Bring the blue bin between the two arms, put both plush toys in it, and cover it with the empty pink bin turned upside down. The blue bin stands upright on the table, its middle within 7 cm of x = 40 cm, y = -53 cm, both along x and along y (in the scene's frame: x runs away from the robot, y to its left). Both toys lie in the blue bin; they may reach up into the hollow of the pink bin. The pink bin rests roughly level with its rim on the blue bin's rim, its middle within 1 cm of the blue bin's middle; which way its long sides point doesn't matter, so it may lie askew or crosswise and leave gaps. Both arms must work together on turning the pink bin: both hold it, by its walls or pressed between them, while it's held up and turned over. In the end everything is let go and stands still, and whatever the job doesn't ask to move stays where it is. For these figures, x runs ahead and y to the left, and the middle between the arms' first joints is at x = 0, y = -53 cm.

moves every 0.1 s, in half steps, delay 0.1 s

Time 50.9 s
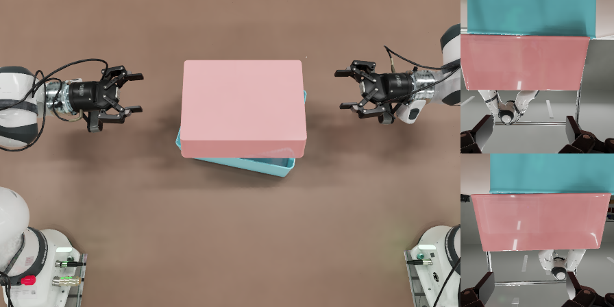C570 R561705372400493495506499400086e647604323 L446705371600493506494501600086e360603318

R500502504
R500502504
R500502504
R498502504
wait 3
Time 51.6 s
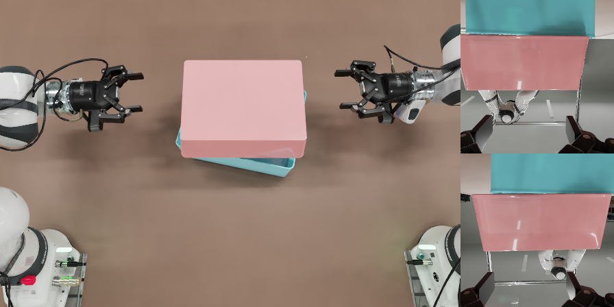C570 R561706372400493495505500400086e647604324 L446705371600493506494500600086e360603318

hold
hold
hold
hold
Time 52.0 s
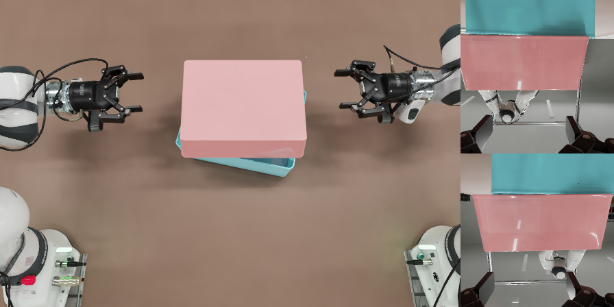C570 R561706372400493495505500400086e647604324 L446705371600493506494500600086e360603318

hold
hold
hold
hold
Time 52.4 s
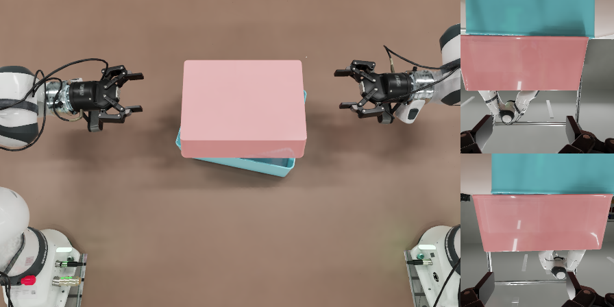C570 R561706372400493495505500400086e647604324 L446705371600493506494500600086e360603318

done
